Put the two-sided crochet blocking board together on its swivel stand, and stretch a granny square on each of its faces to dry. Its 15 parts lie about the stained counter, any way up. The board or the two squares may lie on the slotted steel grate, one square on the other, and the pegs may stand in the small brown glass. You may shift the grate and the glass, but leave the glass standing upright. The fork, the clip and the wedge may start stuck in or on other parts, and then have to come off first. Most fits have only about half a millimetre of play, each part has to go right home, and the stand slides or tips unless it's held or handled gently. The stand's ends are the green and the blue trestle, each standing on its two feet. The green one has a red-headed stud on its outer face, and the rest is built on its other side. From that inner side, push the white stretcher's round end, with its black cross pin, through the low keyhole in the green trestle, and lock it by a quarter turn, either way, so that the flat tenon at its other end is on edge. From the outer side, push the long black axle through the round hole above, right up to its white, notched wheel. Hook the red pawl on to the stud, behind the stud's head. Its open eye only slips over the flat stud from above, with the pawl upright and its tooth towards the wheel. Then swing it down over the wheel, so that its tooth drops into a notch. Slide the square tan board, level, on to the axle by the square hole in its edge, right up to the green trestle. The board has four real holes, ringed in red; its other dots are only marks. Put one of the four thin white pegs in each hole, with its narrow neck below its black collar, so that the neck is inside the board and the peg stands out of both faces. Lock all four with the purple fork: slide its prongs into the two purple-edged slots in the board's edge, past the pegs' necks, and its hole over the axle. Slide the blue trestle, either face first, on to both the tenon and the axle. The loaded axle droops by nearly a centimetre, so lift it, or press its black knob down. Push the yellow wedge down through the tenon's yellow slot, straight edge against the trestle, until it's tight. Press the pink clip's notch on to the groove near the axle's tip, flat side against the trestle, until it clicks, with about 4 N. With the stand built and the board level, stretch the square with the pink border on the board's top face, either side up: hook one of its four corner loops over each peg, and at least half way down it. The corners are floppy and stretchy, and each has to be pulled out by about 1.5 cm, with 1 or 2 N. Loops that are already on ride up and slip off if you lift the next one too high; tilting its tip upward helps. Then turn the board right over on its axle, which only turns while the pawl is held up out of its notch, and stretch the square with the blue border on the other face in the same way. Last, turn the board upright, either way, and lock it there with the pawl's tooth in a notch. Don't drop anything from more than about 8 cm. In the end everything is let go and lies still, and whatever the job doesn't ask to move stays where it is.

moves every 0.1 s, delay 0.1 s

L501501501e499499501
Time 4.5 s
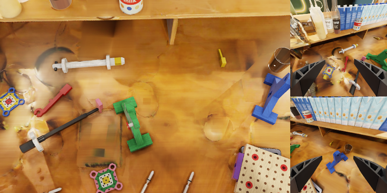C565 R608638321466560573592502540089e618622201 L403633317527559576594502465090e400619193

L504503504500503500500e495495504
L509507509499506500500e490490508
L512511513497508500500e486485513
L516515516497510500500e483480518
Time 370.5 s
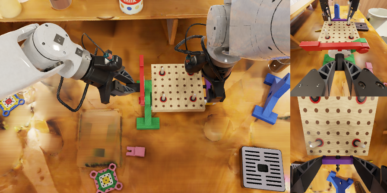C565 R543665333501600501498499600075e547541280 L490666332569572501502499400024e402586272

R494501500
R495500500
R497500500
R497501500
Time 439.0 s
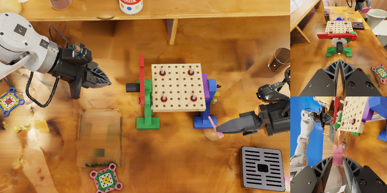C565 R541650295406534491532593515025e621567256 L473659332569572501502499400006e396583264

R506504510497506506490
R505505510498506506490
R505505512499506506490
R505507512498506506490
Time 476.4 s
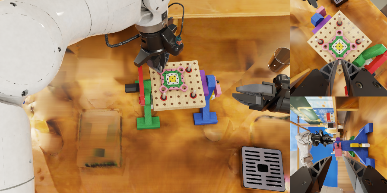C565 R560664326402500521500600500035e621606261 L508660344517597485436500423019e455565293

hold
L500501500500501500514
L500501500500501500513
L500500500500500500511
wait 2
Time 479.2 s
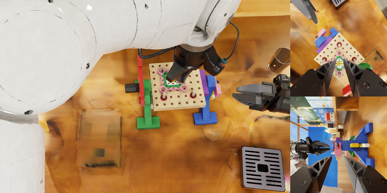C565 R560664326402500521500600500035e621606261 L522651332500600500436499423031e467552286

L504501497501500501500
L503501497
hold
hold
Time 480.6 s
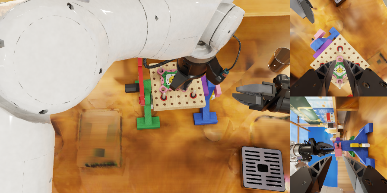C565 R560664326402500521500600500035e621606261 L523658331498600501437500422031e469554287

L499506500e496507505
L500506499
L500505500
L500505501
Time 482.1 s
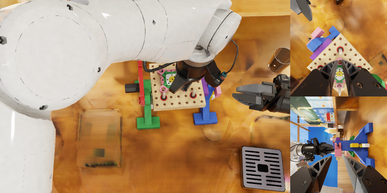C565 R560664326402500521500600500035e621606261 L523661331498600501437500422019e469557289

L499500499500500500482
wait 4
L502496499496500495490
L503493498492501491490
L503491499490500488490
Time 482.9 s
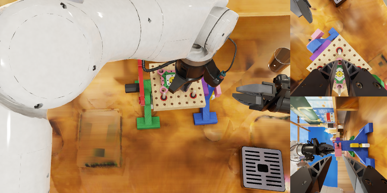C565 R560664326402500521500600500035e621606261 L523660330502600498437500423019e466557289

L504491498490500488490
L504491498490500488490
L504491498491500488490
L504491499491500488490
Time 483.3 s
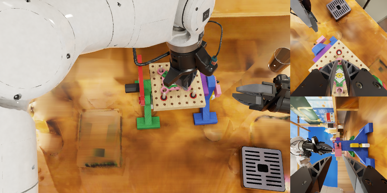C565 R560664326402500521500600500035e621606261 L525657329518597484436499423019e459561291

L504491498490500487490
L505495498495499494490
L505499497501499501490
L508498495503501503490
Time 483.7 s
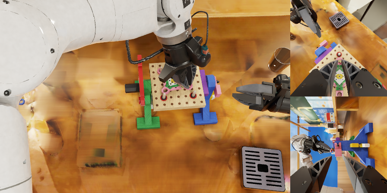C565 R560664326402500521500600500035e621606261 L525654328529593475436499423019e454564293

L507498495502501502490
L506499497502501502490
L506499496502501502490
L506499496502501502490
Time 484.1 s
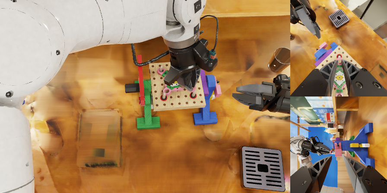C565 R560664326402500521500600500035e621606261 L527654327525594478436499423019e457562292

L506498496502500502490
L505498497
L504498498
L502499499
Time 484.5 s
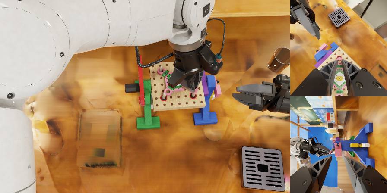C565 R560664326402500521500600500035e621606261 L528654326523595480436499423019e458561291

L502499499
L502499499
L502499499
L502499499
L502499499
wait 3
L501502500503501502490
L501505500505501505490
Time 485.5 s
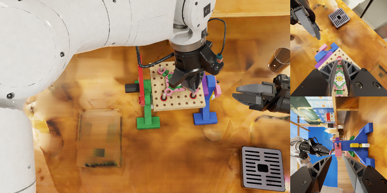C565 R560664326402500521500600500035e621606261 L529654326523596481436500423019e459560291

L499505500504501506490
L499505500504500505490
L499505501505500506490
L499505500505500506490
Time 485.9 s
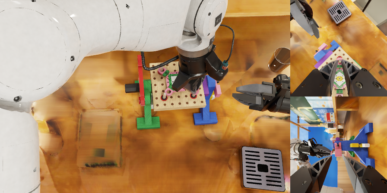C565 R560664326402500521500600500035e621606261 L529656326516598487436500423019e462558290

L499505500505500506490
L498505501505500506490
L498506500504501506490
L499505500503501504490
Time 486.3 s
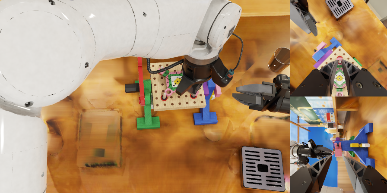C565 R560664326402500521500600500035e621606261 L529658326508599494436500423019e466557289

L499505501504500504490
L498505501505500505490
L499505500504500506490
L499505500503500505490
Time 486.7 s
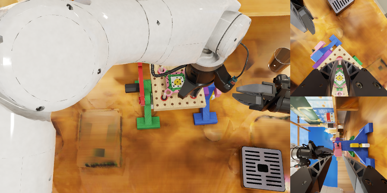C565 R560664326402500521500600500035e621606261 L529660326502600499436501423019e470556288

L499503501502500503490
L498501502
L498500502e497502502
L498500502
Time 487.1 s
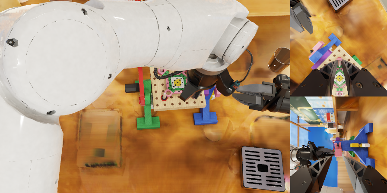C565 R560664326402500521500600500035e621606261 L529661325498600501435500424019e472556287

hold
hold
L499500501500500500514
L499500501500500500513
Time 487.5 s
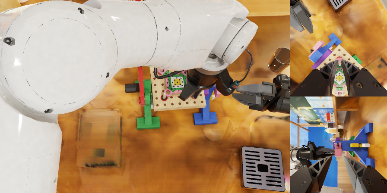C565 R560664326402500521500600500035e621606261 L529661326498600501435500424019e471557288

L500500500500500500511
hold
hold
hold
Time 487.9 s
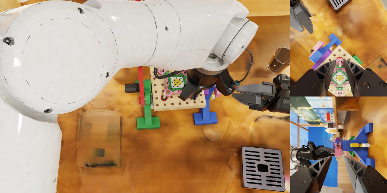C565 R560664326402500521500600500035e621606261 L529660326499600501435500424031e471556287

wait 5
L499487501
L499473501501501500500
L501473504505505499500
L501482504509509499500
L500491503511512499500
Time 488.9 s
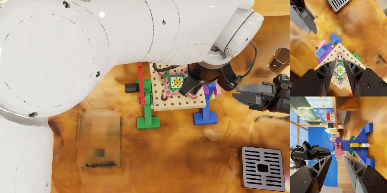C565 R560664326402500521500600500035e621606261 L529653327499600506432503427031e470552285

L500493503512514499500
L499495504512514500500
L499496504512514500500
L499497504512515500500e489491495
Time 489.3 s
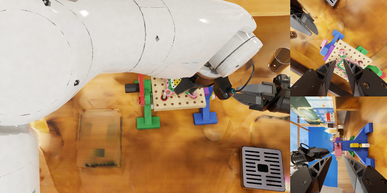C565 R560664326402500521500600500035e621606261 L529651328502597523419515443031e467546282

L498497504511515500500e489492495
L499497504509516499500
L498498505509516500500
L496498506508516501500
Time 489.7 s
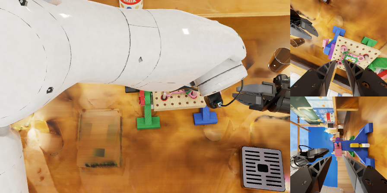C565 R560664326402500521500600500035e621606261 L528650331510593536409523466031e463543280

L497499506507517502500
L497499508507517502500
L497500507506517502500
L497499506504517502500
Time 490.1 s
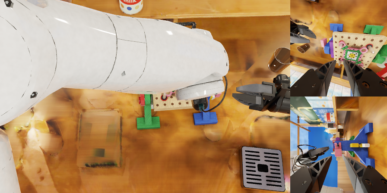C565 R560664326402500521500600500035e621606261 L528650334518589542403523492031e461541278

L497499507503517503500
L496499508503517504500
L497499509502517504500
L497498510501517505500
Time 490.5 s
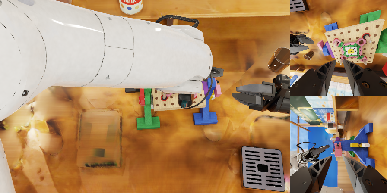C565 R560664326402500521500600500035e621606261 L527651336524588540403518519031e459540278

L497498510500517505500
L498499508499516506500e497506505
L498500508498515507500
L501500505498509504500
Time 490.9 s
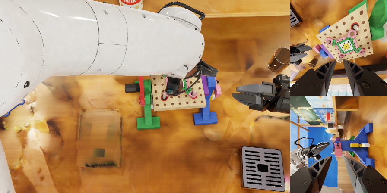C565 R560664326402500521500600500035e621606261 L525651339525591533410510542031e459541279

L500500505498507504500
L500501503496511507500
L500500505497509506500
L501501505497509506500
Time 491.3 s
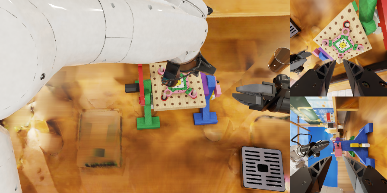C565 R560664326402500521500600500035e621606261 L525651340522594526416505554031e461543281

L499502504496512507500
L501501505497509505500
L502500503499503502500
hold
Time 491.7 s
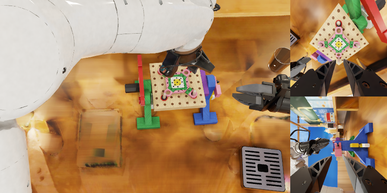C565 R560664326402500521500600500035e621606261 L524651342517597519423501564031e463546282

hold
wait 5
L501507501
L501514501
L500516501500499500500
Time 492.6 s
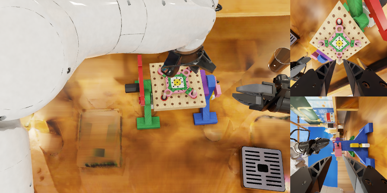C565 R560664326402500521500600500035e621606261 L525652342517597519424501565031e464547283

L500514501
L501511501
L500510500
L499507501
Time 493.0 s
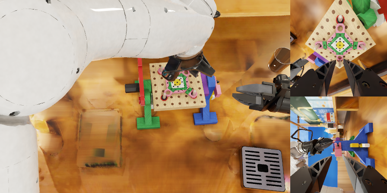C565 R560664326402500521500600500035e621606261 L526657342517597520423501564031e465549285

L499506501
L499506501
L499505500
L499505500
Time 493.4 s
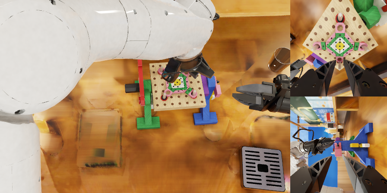C565 R560664326402500521500600500035e621606261 L526659343517597520423501564031e466550285

L499506500
L499505500
L499503500
L499502500
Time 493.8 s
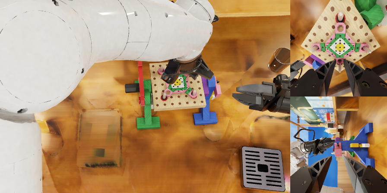C565 R560664326402500521500600500035e621606261 L526660343517597519423501564031e466551286

hold
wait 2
L499501500499500501469
L499501500499500500469
L500500500500499500481
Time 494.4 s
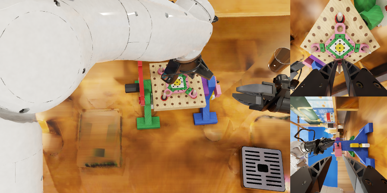C565 R560664326402500521500600500035e621606261 L526661343517597519423501564019e466551286

L500500500500499500482
L500500499500500500482
hold
hold
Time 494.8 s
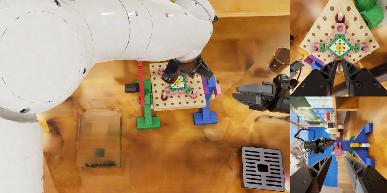C565 R560664326402500521500600500035e621606261 L526661343516597519423501563019e465551286

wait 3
L500496500505500496490
L500493500510501492490
L498490497512501491490
L498490497512500491490
L498490497511500491490
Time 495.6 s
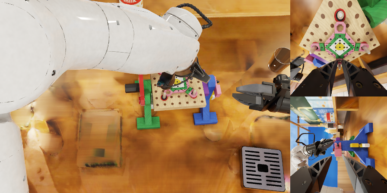C565 R560664326402500521500600500035e621606261 L526658343527590533423500564019e459547284

L498490498511501491490
L497491498512500491490
L497491497512500491490
L500496499504500497490
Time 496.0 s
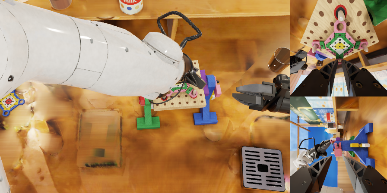C565 R560664326402500521500600500035e621606261 L526654342540578548424499564019e453545282

L502499503498500502490
L506497507498500502490
L506498506498500502490
L505499505498500502490
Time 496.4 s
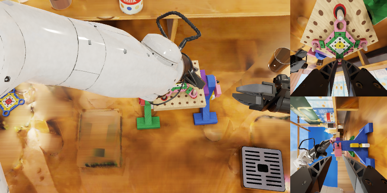C565 R560664326402500521500600500035e621606261 L526654343538579547424499564019e453545282

L505498505498500501490e502504503
L505499505497500501490e502504503
L505498506498500501490
L505498504
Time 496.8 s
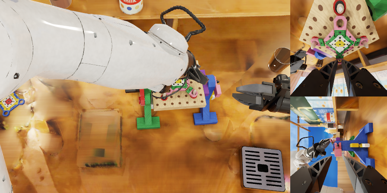C565 R560664326402500521500600500035e621606261 L527654344536582544424499565019e454545282

L503499501
L502500501
L502499501
L502499501
L501499501
L501499501
L501499501
L502499501
L502499501
L501499501
L501499501
L501499501
L501499501
L501499501
L501499501
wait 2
L500502501497500503490
L500504501494500505490
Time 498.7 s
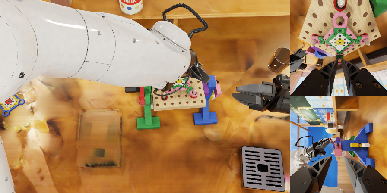C565 R560664326402500521500600500035e621606261 L528654345535583543424499565019e455546283

L502503501496500504490
L502504500496500504490
L501506499494500505490
L501505501495500504490
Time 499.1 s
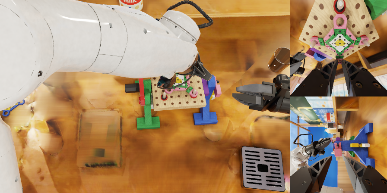C565 R560664326402500521500600500035e621606261 L528655345529588537424499564019e458547283

L501505500495500504490
L500506499494500504490
L501507499494500504490
L500506499496500504490
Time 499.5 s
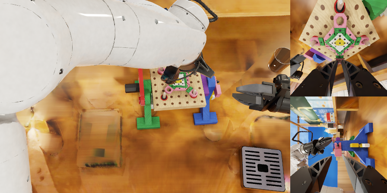C565 R560664326402500521500600500035e621606261 L528657345524592530423499564019e462549285

L500506500496500504490
L499506500495500504490
L500507499495500504490
L500506499496500504490
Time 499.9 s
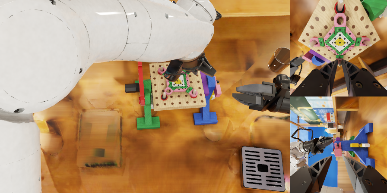C565 R560664326402500521500600500035e621606261 L528659345519595524423499564019e466551286

L500504499497500502490
L500503499
L499502499
hold
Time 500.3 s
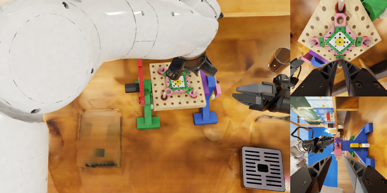C565 R560664326402500521500600500035e621606261 L528660345517596521423499564019e468553286

hold
L499501499500500501514
L499501499500500501513
L500500500500500500511
hold
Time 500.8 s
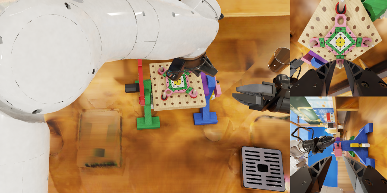C565 R560664326402500521500600500035e621606261 L528660345516596521423499564030e468553286

hold
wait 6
L498486500
L498472500
L490461500
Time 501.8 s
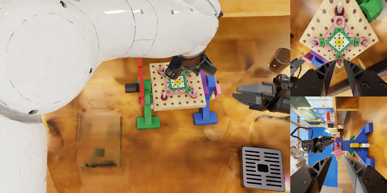C565 R560664326402500521500600500035e621606261 L527657345516596521423499564031e466551285

L482459499
L470459500
L465461499
L463473499
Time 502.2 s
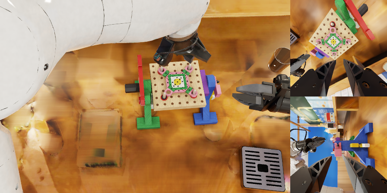C565 R560664326402500521500600500035e621606261 L519642345516596521424499564031e459543280

L464485499
L467492497
L467496497
L464499497e481493489
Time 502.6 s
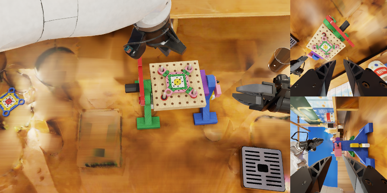C565 R560664326402500521500600500035e621606261 L505635345516596521424499564031e447538275

L463500497e482493488
L462498498
L463499498
L463500498
